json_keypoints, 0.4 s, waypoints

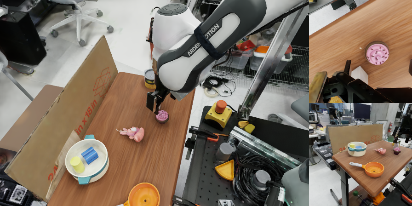R 472 -107 87, 1 1 -100, 38 92 1, 88. Camera 334 362 683, 22 -60 -77, -94 -35 0
{"arm": {"points": [471.3, -108.7, 207.1, 451.7, -157.0, 86.3, 493.0, -57.4, 87.8]}}

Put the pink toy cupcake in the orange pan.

{"arm": {"points": [477.4, -107.9, 197.4, 455.1, -157.8, 77.8, 498.8, -59.4, 77.0]}}
